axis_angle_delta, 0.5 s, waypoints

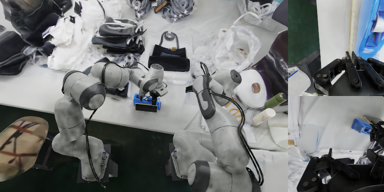R 335 -337 289, 28 31 -91, -9 95 29, 87. L 331 -106 107, -27 2 -96, 95 -15 -27, 10. Camera -186 -25 1231, 47 -1 -88, -2 -100 0

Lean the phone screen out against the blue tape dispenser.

right position: -0.1 0.1 0.1; rotation: 0.09 -0.86 0.50 0.8; gripper: 8.8
left position: 2.3 0.0 -1.7; rotation: 0.47 -0.26 -0.84 2.8; gripper: 0.0
